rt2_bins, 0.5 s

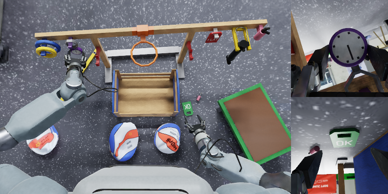R 316 -274 49, 75 14 -64, -18 98 0, 74. L 603 338 327, 85 20 -49, -3 94 33, 54. Camera 155 -8 1213, 24 1 -97, 0 -100 -1

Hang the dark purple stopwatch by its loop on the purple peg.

0 128 128 128 128 128 128 68 128 128 119 128 128 128 154
